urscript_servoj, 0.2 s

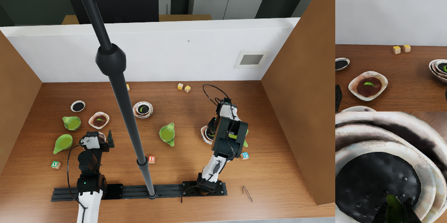R joints -20 102 66 -54 1 20, 286 -353 69, -1 -1 -100, -64 -77 1, 10. L joints 2 0 1 -5 1 -1, 242 255 191, 100 3 -8, 3 -100 2, 101. Camera -175 -49 995, 55 -4 -83, -4 -100 2
servoj([-0.3425, 1.7806, 1.1460, -0.9461, 0.0134, 0.3476]) # right
rq_move(229) # right
servoj([0.0411, -0.0002, 0.0222, -0.0924, 0.0230, -0.0251]) # left
rq_move(0) # left

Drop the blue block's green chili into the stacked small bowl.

servoj([-0.3440, 1.7891, 1.1498, -0.9391, 0.0025, 0.3365]) # right
rq_move(255) # right
